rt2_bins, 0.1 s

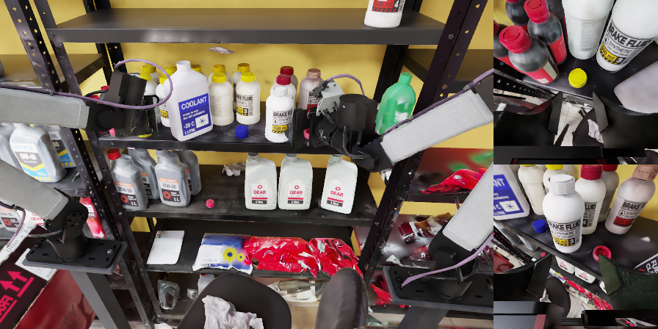R 333 -112 67, 84 54 -9, 54 -84 0, 87. L 325 347 50, 88 29 -39, 31 -95 -1, 56. Camera -381 -48 460, 80 10 -59, 12 -99 -1

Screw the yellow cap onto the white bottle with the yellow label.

0 128 131 126 128 127 129 0 128 128 128 128 128 128 91
